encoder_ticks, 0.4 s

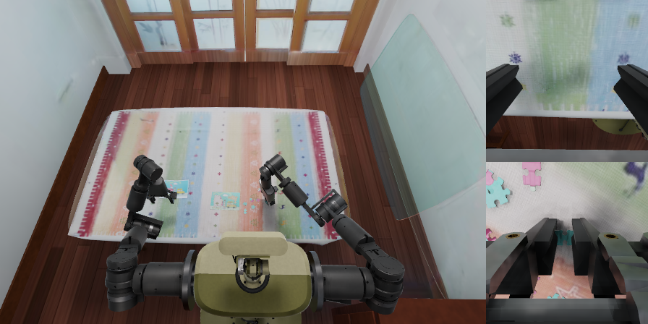R joints -38 105 51 -55 15 106 102, 445 -89 16, 6 -10 -99, -88 -47 0, 14. L joints -125 -78 111 -111 -35 140 -38, 392 428 113, -7 0 -100, 1 -100 -1, 78. Camera -114 6 1331, 52 3 -86, 2 -100 -2
1612,3247,2630,1420,2221,3249,3208,14,626,1157,3310,789,1652,3640,1614,78

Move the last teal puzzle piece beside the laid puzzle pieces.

1618,3247,2632,1418,2222,3259,3208,14,631,1158,3309,785,1652,3640,1614,78
